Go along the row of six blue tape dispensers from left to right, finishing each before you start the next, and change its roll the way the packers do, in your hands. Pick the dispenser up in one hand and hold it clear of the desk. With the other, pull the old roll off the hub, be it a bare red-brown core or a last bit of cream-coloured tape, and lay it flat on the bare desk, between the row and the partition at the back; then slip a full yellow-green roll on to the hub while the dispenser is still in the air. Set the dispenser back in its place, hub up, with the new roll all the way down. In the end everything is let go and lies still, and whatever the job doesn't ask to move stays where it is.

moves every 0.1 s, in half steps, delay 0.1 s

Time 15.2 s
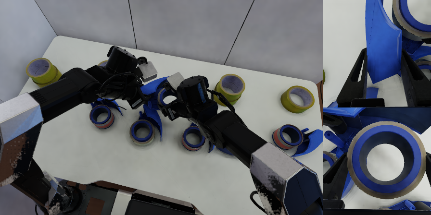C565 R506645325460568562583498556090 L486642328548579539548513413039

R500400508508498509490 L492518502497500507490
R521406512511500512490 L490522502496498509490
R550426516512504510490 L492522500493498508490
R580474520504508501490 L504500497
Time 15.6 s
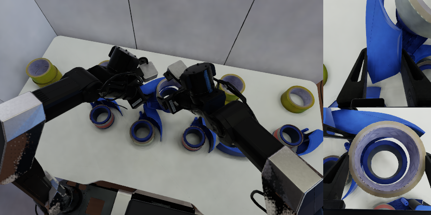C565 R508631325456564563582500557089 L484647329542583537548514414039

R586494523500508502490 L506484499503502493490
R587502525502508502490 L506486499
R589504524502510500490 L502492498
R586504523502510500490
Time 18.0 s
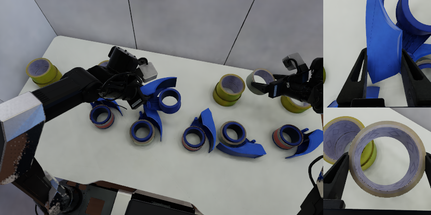C565 R588649344461560569590511542089 L485644329545581538548514413039

R548572515502506489490
R535574513499504486490
R521570512499502486490
R512558508500502490490
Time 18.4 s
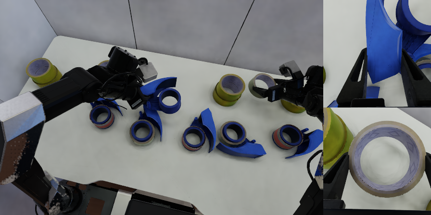C565 R595662347467563571592502540089 L485644329545581538548514413039

R507550503
R502532502
R502522502
R502510502
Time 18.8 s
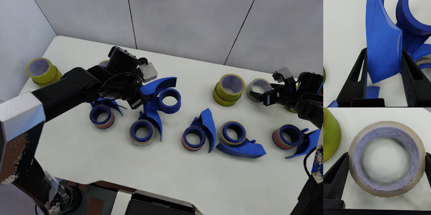C565 R595668348469564571592501540089 L485644329545581538548514413039

R502504502
R502504500500500498514
R502506500500500498508
R502504500500500498507
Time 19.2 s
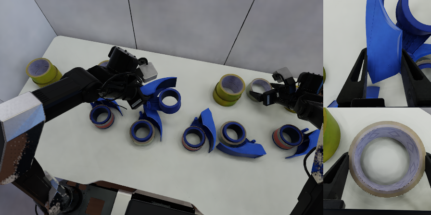C565 R595669348469563571592500540095 L485644329545581538548514413039

hold
hold
hold
R502476502
R500452502500502500500
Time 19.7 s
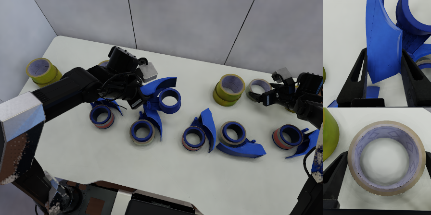C565 R595669347469565570592501540096 L485644329545581538548514413039

R495430503502508500500
R488418502502512500500
R469418500498514498500
R459422500496518499500
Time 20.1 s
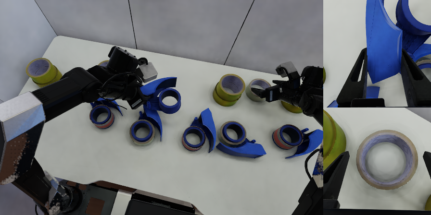C565 R595659347476567570595502531096 L485644329545581538548514413039

R440434498496522499500
R432448498495522497500
R444466497497510496500
R447478501500506498460
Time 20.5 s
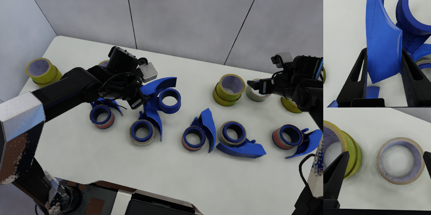C565 R585650346487571570599501517096 L485644329545581538548514413039

R455488499496512499460
R454492497496510499460
R457492501498506498465
R467496499498506498478
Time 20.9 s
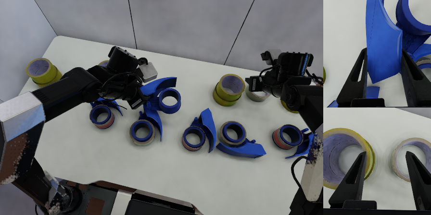C565 R579649346494573568600501508038 L485644329545581538548514413039

R474496501498506500491
R478498501498504500500
R480500502498504498500
R482502500498506498500
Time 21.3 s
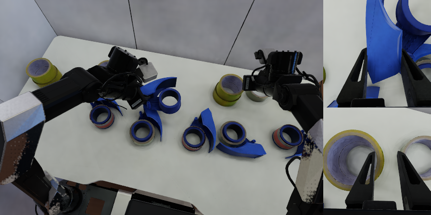C565 R576649346498574567600500503030 L485644329545581538548514413039

R480502500498506500500
R484500501
R492500502
hold
